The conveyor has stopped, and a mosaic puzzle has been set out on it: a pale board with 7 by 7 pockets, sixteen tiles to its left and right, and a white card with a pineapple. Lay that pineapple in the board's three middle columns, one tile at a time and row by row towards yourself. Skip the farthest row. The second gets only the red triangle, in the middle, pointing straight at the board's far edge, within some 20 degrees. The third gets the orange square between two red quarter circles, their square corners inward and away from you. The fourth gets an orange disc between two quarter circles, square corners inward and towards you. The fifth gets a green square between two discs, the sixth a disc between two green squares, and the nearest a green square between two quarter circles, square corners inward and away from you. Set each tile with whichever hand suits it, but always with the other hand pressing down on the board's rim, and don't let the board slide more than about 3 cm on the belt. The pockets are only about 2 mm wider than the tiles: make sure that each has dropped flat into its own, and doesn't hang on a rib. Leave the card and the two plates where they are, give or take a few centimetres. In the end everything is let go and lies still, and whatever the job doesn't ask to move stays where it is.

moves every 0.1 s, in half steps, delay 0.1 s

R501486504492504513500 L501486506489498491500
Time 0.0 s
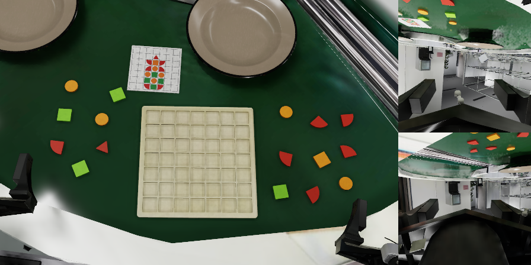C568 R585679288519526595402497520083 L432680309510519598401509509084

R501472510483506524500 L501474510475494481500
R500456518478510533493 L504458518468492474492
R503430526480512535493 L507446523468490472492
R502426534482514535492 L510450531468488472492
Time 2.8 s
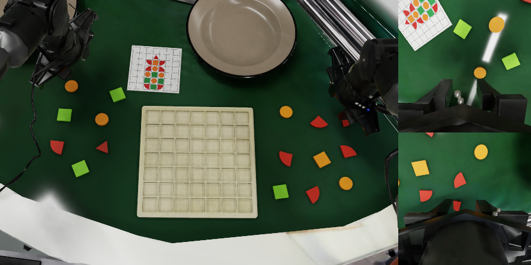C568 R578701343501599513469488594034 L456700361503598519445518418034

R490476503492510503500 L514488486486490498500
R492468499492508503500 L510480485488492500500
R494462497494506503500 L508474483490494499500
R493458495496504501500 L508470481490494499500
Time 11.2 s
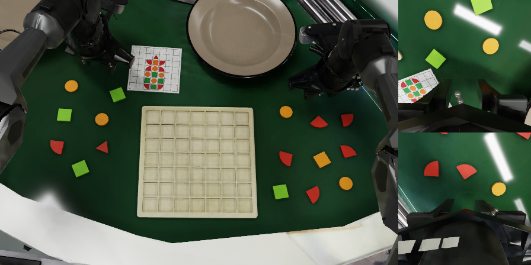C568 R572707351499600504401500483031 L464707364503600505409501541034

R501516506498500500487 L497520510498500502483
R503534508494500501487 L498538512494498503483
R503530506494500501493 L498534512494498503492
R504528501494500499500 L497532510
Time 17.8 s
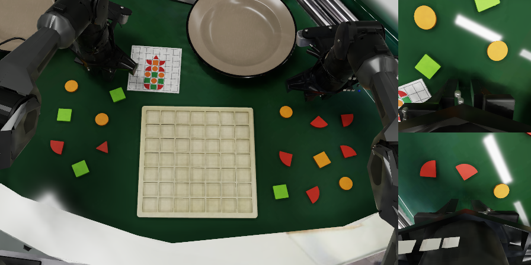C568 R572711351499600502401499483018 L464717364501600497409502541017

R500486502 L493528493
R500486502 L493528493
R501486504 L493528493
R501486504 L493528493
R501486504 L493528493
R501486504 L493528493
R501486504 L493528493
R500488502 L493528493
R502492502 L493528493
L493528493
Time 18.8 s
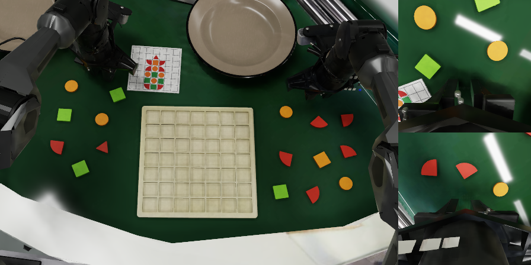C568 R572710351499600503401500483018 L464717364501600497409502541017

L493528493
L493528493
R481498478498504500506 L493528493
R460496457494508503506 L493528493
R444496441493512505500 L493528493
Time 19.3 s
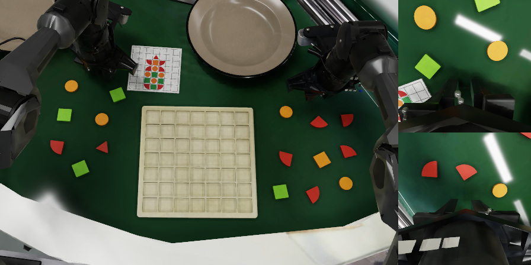C568 R571709350499600503401500484021 L464717364501600497409502541017

R452498458495510505500 L493528493
R452500456495510505508 L493528493
R447502449494512503508 L493528493
R439504437492512503500 L493528493
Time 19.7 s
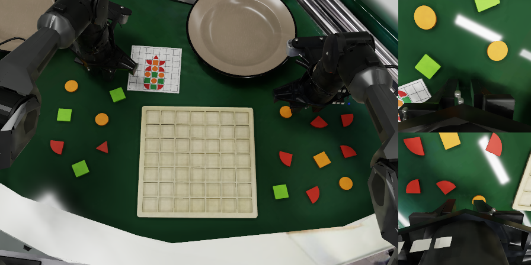C568 R564707342497600500401497489028 L464717364501600497409502541017

R454504456494510503500 L493528493
R453506454494508503507 L493528493
R450506446492510503507 L493528493
R441508435490510503500 L493528493
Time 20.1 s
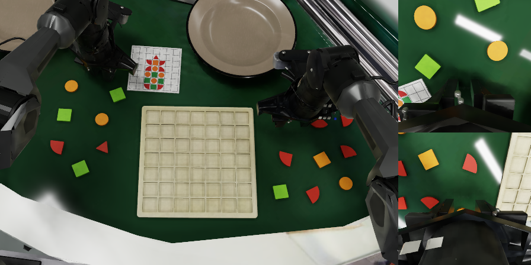C568 R556706334496600499400496493035 L464717364501600497409502541017

R455508453492508501500 L493528493
R453510452492506501507 L493528493
R450512444492506501507 L493528493
R443514433492508501500 L493528493
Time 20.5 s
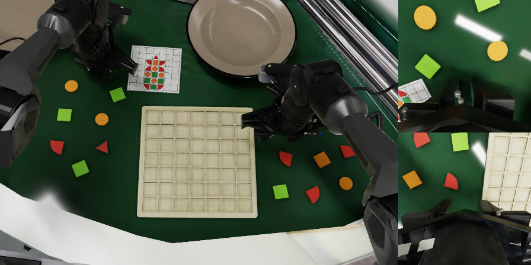C568 R548706326495600497400495497041 L464717364501600497409502541017

R457514451492506501500 L493528493
R457514451492506501508 L493528493
R452514444492506501508 L493528493
R442516431490506499500 L493528493
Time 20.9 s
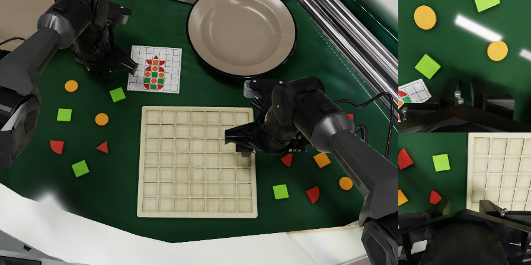C568 R541706318494600496400494499048 L464717364501600497409502541017

R457516449492504499500 L493528493
R459518449492504499507 L493528493
R454518442492504499507 L493528493
R444520431490504497500 L493528493
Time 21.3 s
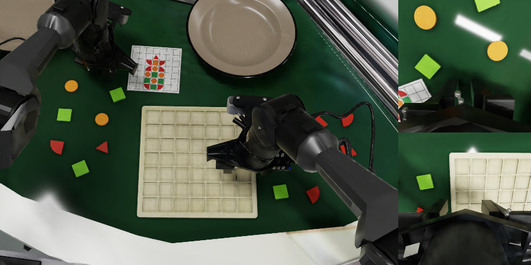C568 R533706310493600494400493501055 L464717364501600497409502541017

R459520447492504497500 L493528493
R461520447492502497507 L493528493
R456522443492502497507 L493528493
R447522432490502497500 L493528493
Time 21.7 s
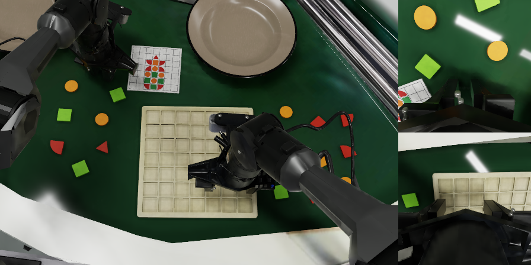C568 R525706302493600493400493501061 L464717364501600497409502541017

R463522446492502497500 L493528493
R467520450492502497508 L493528493
R470520454492502497508 L493528493
R468520454492502497500 L493528493
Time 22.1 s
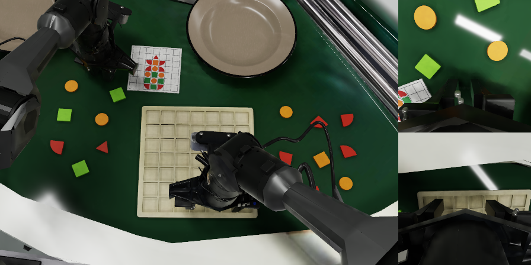C568 R518707294492599491400492501068 L464717364501600497409502541017

R472522457493502495500 L493528493
R479522462493502495500 L493528493
R486522468493502495500 L493528493
R491522475493502495500 L493528493
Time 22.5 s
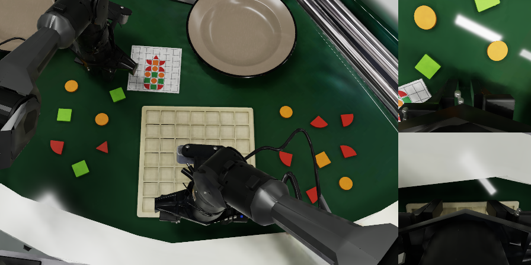C568 R512707288492599491400492501070 L464717364501600497409502541017

R497526480493502493500 L493528493
R500532486491502491500 L493528493
R502538488490502489500 L493528493
R505540489490502489500 L493528493
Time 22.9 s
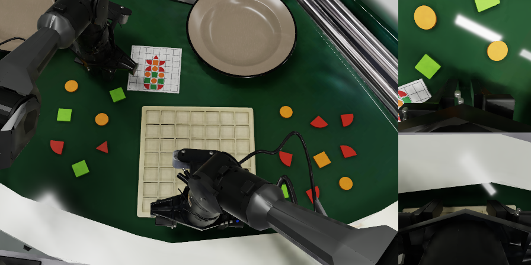C568 R511708287492599490400492501070 L464717364501600497409502541017

R503536492491502491500 L493528493
R503528494493500493500 L493528493
R501524494493500493500 L493528493
R501520494493500493500 L493528493
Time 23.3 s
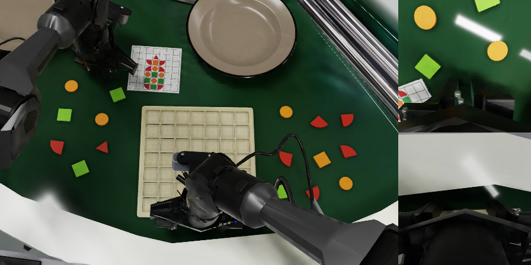C568 R511711287494599489400494501070 L464717364501600497409502541017

R501520494493500495500 L493528493
R501518494495500495500 L493528493
R503518494495500495500 L493528493
R503518494495500495500 L493528493
R503518494495500495500 L493528493
R503518492495500493500 L493528493
R503518492493500493500 L493528493
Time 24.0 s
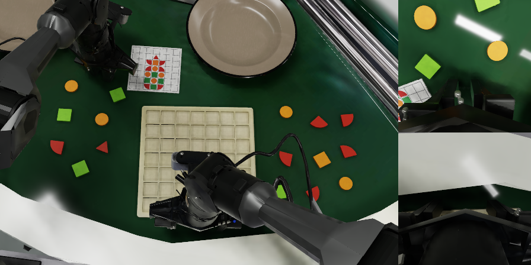C568 R511711287494599489400494502070 L464717364501600497409502541017

R503516494495500495500 L493528493
R503512496495500495500 L493528493
R503512496 L493528493
R503512496 L493528493
R503512496 L493528493
R503510496 L493528493
R501510496 L493528493
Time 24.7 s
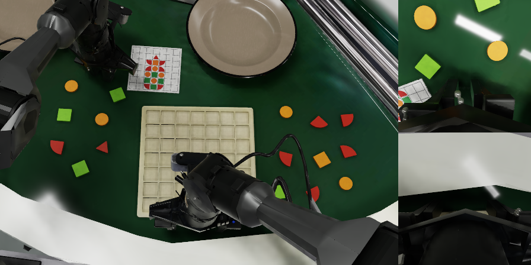C568 R511712286495599488400495502070 L464717364501600497409502541017

R503508496 L493528493
R503506494 L493528493
R503506494 L493528493
R503506494 L493528493
R503506494 L493528493
R503506494 L493528493
R503506494 L493528493
R503506496 L493528493
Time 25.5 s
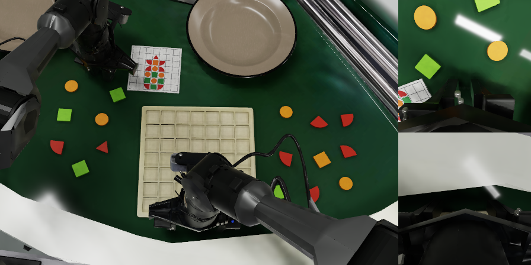C568 R511713286495599487400496502070 L464717364501600497409502541017

R503504496 L493528493
L493528493
R502508498 L493528493
R502516498496500497500 L493528493
R503522496495500495500 L493528493
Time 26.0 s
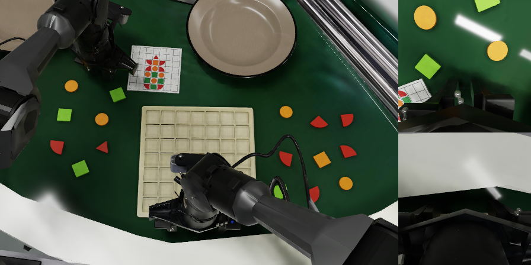C568 R511714286497599486400497502070 L464717364501600497409502541017

R503524496495500495500 L493528493
R503518496495500495500 L493528493
R503512496 L493528493
R504510501 L493528493
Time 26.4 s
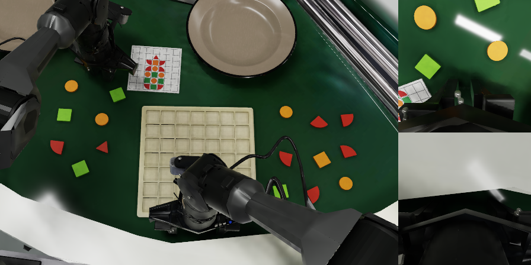C568 R512716286499599484400499502070 L464717364501600497409502541017

R505510507498504498500 L493528493
R506508513 L493528493
R507508519500506500500 L493528493
R507506521500506500500 L493528493
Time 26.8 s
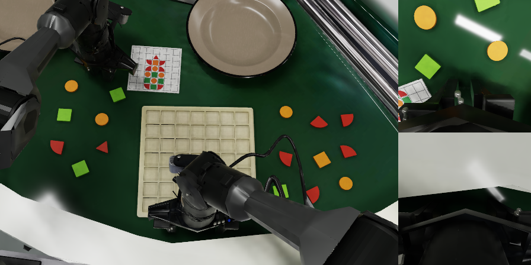C568 R511716286499599484400499502070 L464717364501600497409502541017

R507506523500506500500 L493528493
R507506523502506500500 L493528493
R505504524502506500500 L493528493
R505504520502506500500 L493528493
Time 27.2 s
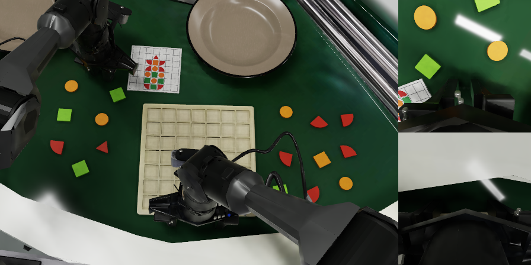C568 R511716289498599484400499505070 L464717364501600497409502541017

R505504524502506502500 L493528493
R505504526502506502500 L493528493
R505504524 L493528493
R504504518 L493528493
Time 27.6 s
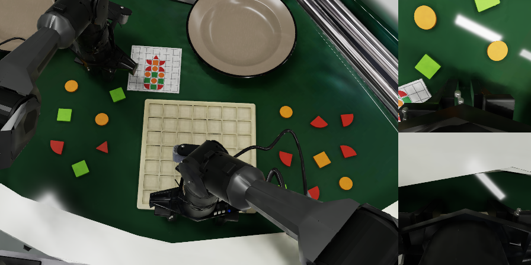C568 R511716291497599484400499508070 L464717364501600497409502541017

R504504512 L493528493
R504504512 L493528493
R503504510 L493528493
R503504510 L493528493
R504504512 L493528493
R504504512 L493528493
R503504510 L493528493
R503504510 L493528493
R503504510 L493528493
R503504510 L493528493
R503504510 L493528493
R503504510 L493528493
R503504508 L493528493
R505504505 L493528493
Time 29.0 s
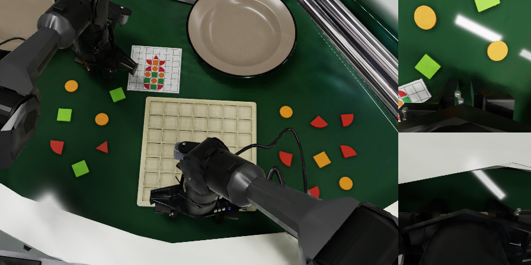C568 R511716292497599484400498509070 L464717364501600497409502541017

R505504505 L493528493
R503502504 L493528493
R503502504 L493528493
R503504504 L493528493
R503504504 L493528493
R503504504 L493528493
R503502504 L493528493
R503504504 L493528493
R503504504 L493528493
R502502502 L493528493
R502502502 L493528493
R502500498 L493528493
R501498492 L493528493
R500484488502496502500 L493528493
R500468482505496505500 L493528493
R500454482509496509500 L493528493
R500444482510496511500 L493528493
R498460484507496507500 L493528493
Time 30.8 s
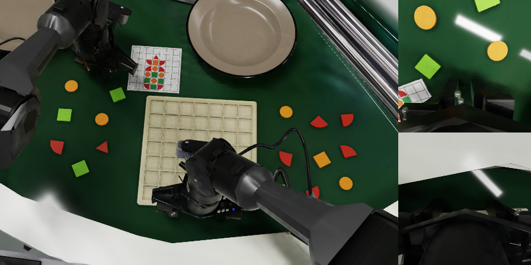C568 R512712292494599487401495509070 L464717364501600497409502541017

R498478486503496504500 L493528493
R498490486 L493528493
R498492486 L493528493
R498492486 L493528493
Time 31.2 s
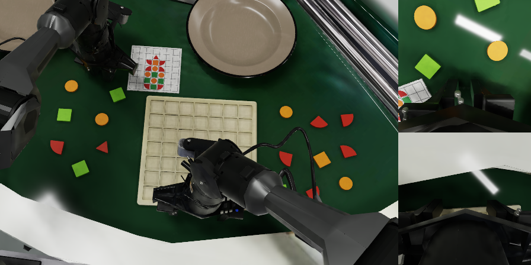C568 R512709292491599490401492508070 L464717364501600497409502541017

R498492486 L493528493
R498492486 L493528493
R498492486 L493528493
R498492486 L493528493
R499492490 L493528493
R499494490 L493528493
R499494490 L493528493
R499494490 L493528493
R499494490 L493528493
R499494490 L493528493
R501494492 L493528493
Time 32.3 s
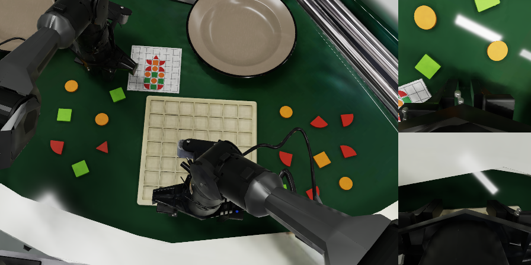C568 R511709291491599490401492507070 L464717364501600497409502541017

R501496494 L493528493
R501498496 L493528493
L493528493
L493528493
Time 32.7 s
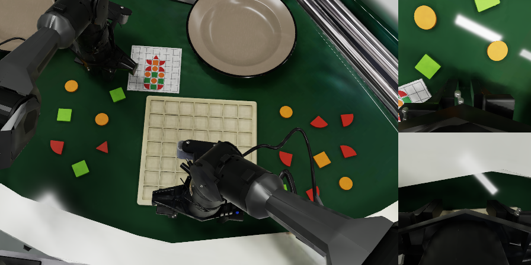C568 R511708290491599490401492507070 L464717364501600497409502541017

L496514497
L500500500500500500500
L500488498502500500500
L500476500506500499500
L500466500508500497500
L500458500510500497500
L501454504512500496500
L501456506512500496500
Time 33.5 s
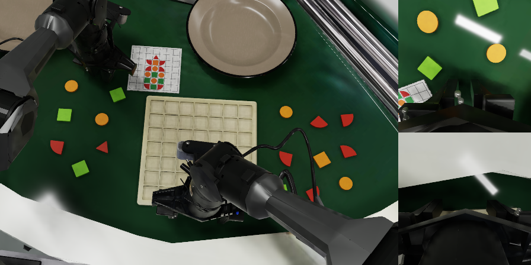C568 R511708290491599489401492507070 L464715364501600498409502541017

L501466506508500497500
L501476506506500497500
L501480506
L501480506506500499500
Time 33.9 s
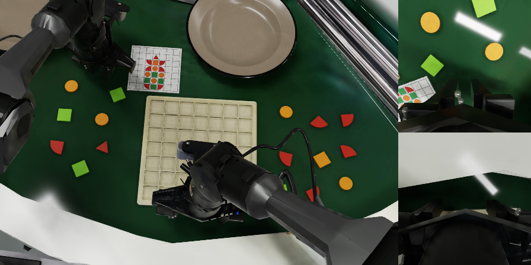C568 R511708290491599489401492507070 L464712364501600499409502541017

L501480506506500499500
L501480508508500497500
L501480508508500497500
L501480506506500499500
L501480506506500499500
L501478506506500497500
L501478508506500497500
L501480508506500499500
L501480508508500499500
R526498515500500498490 L510474483504492497500
R552494529500502498490 L516472455499484496500
R568492539499502496494 L520470439497480496500
R575492545497502496488 L523474432496478497500
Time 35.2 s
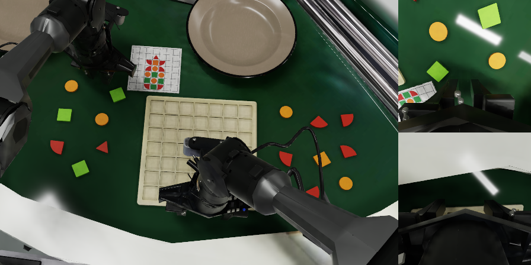C568 R516708292492599489401492507061 L464711359501600497407502536017

R578494544497502496489 L527482430496478497500
R576496542497502496494 L526486434496478497500
R576498542497504496488 L527494432494478499500
R578500542495504495489 L527502428490478499500
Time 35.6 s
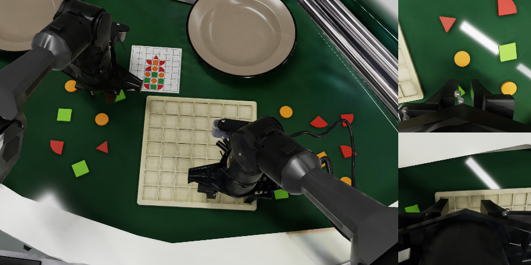C568 R527706300493599488401494509047 L467709347501600493403503524017

R576502542495504495495 L525506430490478501500
R577504544494502497488 L518508455492486501500
R577508548494502497488 L511506478496492501500
R575510545494502497494 L505506493
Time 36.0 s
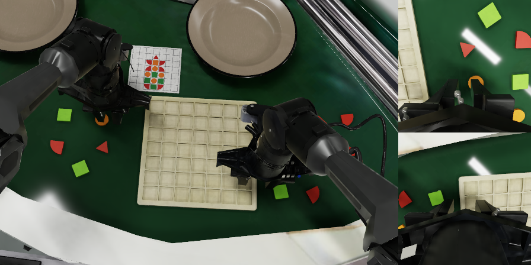C568 R539706306494599486401495511032 L471711337500599488401502515017

R568510539494502499489 L504506497
R557510535494502499489 L504504497
R548508530494502499494 L503502496
R541508523 L503502496
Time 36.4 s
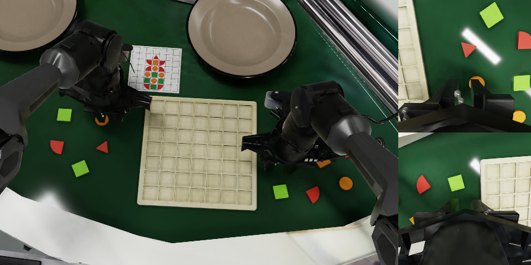C568 R549707312494598484401496512019 L471711337500599488401502514017

R535506518 L503502496
R528506514 L503502496
R524504513496500499500 L503502496
R517510510494500499500 L503502496
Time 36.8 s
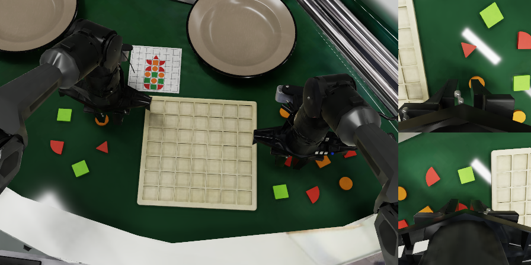C568 R554708315494598483401496512018 L471711337500599488401502514017

R513516506492502499500 L503502496
R508520503492502499500
R506518501492502499500
R506510501494502499500
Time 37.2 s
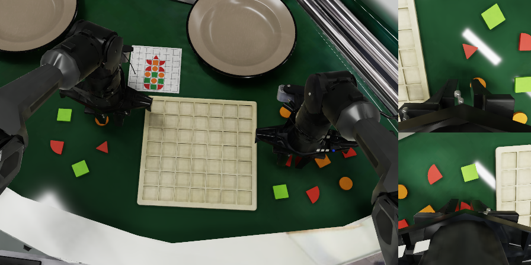C568 R555710316494598480401497512018 L471712337500599488401502513017

R506504503
R506502501
R506502501
R506502499
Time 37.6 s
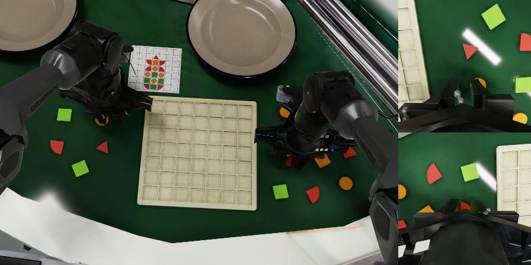C568 R555711316494598479401497513018 L471712337501599488401502513017

R506502499
R506502499
R506502501
R506502501
R504502499
R504500499
R504500499
R504500499
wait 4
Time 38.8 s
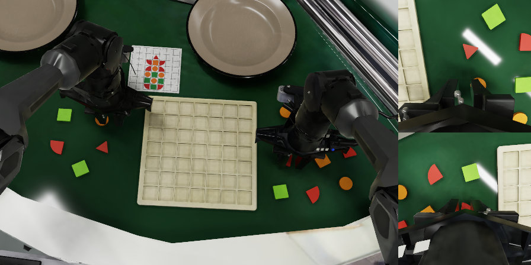C568 R556711316494597478401497513018 L471712337501599488401502513017

R503506506 L501504504498500500500
R501510508498500498500 L501508508496500503500
R501512510 L502512512
R502512512496500499500 L500512514496500503500
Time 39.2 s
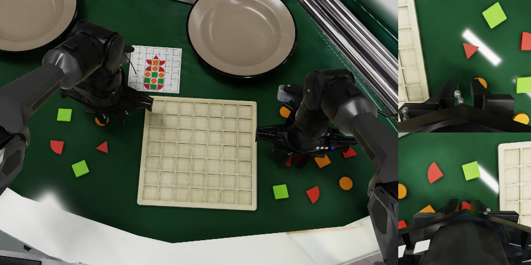C568 R556712317495597477401498513018 L472713337500599487401502513017

R501510510 L497508510
R503506506 L497502506
L496498503
L496496503
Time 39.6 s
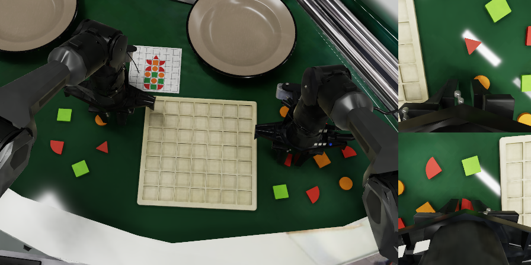C568 R556714318495597476401498514018 L472715339500599486401502513017

L496496503
L496496501
L496498501
L496498501
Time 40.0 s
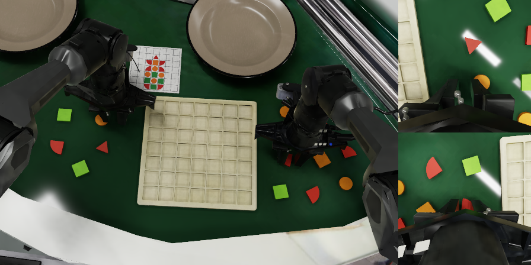C568 R556714318495597475401498514018 L472714339500599486401502513017

L496498501
L496498501
L496498501
L496498501
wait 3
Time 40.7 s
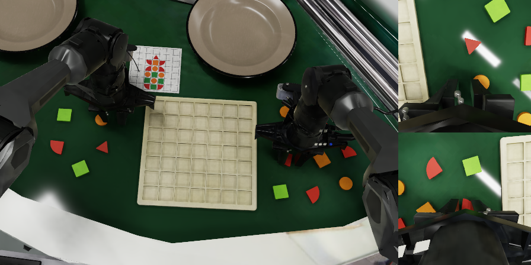C568 R556714318495597475401498514018 L472714339500599486401502513017

hold
R496490472 L494490473498500502500
R490480443 L492482443496500501500
R487474421 L489474421494498501500
R488484439 L494478436
R486498437500504500500 L497488432494498499500
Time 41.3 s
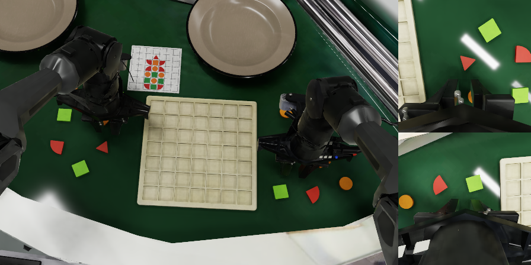C568 R556710310496597475401499512018 L470711331498599484401501513017

R483508430498504502500 L497498420492498499500
R483512436 L498502426492498499500
R481518432496502501500 L500506425494496499500
R480522424 L500510421494496499500
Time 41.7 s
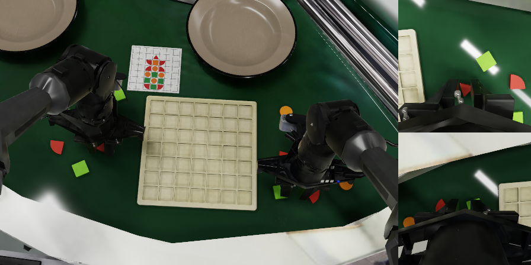C568 R555709300496597475401499513018 L468710320498598480401501514017

R483522432496502501500 L501510431494498499500
R488526455 L498514428492498499500
R489530475 L498518422490500501500
R492530485 L498518428490500501500
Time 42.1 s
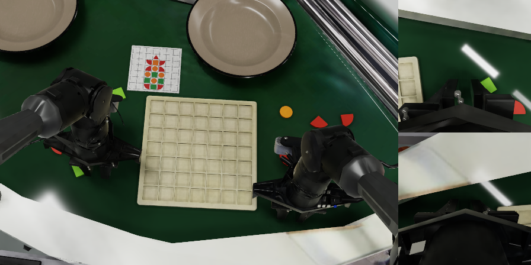C568 R554711291496596474401499512018 L467710309498597477401501514017

R492530489 L501524449494498501500
R495532491 L502530469
R495530495494502499500 L504534481
R498528498492502499500 L504532487
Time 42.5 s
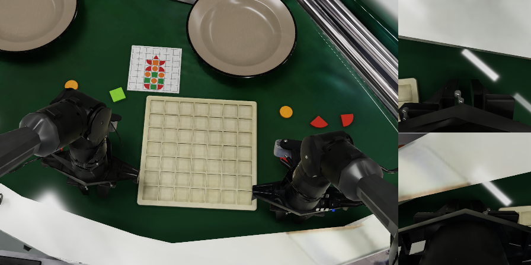C568 R553713290495597475401498513018 L466713302497597475401501515017

R500522512492502499500 L503526494494498503500
R498516531 L501524496490498503500
R501512540 L504520512492498503500
R505510540 L506514529494498503500
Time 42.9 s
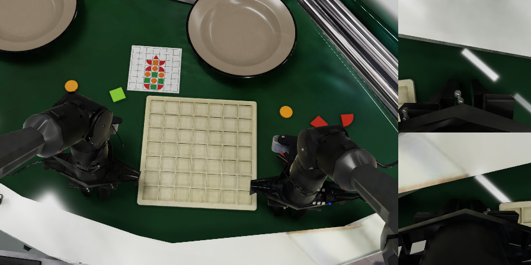C568 R553715294495596474401499513018 L466715302497597475401501515017

R507510539 L507510537
R507510539496500499500 L503508538494498503500
R507508539 L501508538494500503500
R507508539 L499508538494500503500
